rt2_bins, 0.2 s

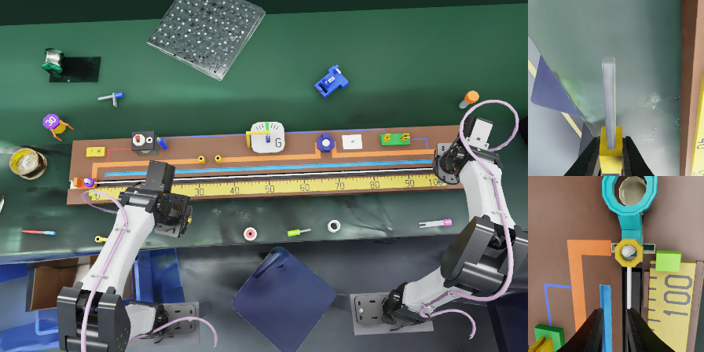R 371 -478 89, 26 -20 -95, -96 2 -27, 14. L 249 220 97, -1 -24 -97, 96 -26 5, 10. Camera 81 24 1084, 27 -1 -96, -5 -100 0

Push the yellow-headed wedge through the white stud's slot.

0 128 128 128 128 128 128 216 132 147 131 131 127 111 255
